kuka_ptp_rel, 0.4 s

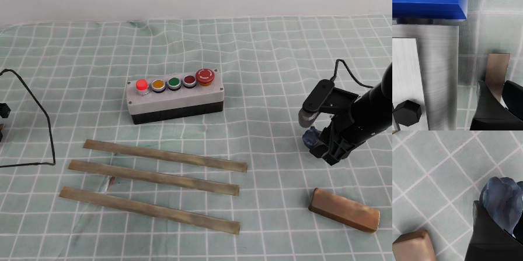R joints 7 101 -59 21 37 -57, 353 -185 31, 21 26 -94, 76 -65 -1, 28. L joints 20 128 -102 -2 68 22, 411 447 18, -2 0 -100, 3 -100 0, 21. Camera 30 31 517, 60 2 -80, -2 -100 -3

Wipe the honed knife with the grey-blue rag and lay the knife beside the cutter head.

R: PTP_REL {A1 -0.03, A2 0.17, A3 -0.63, A4 -0.25, A5 0.92, A6 0.60}
R: GRIP(63.7)
L: PTP_REL {A1 0.04, A2 0.25, A3 -0.82, A4 0.03, A5 0.99, A6 0.04}
L: GRIP(36.4)
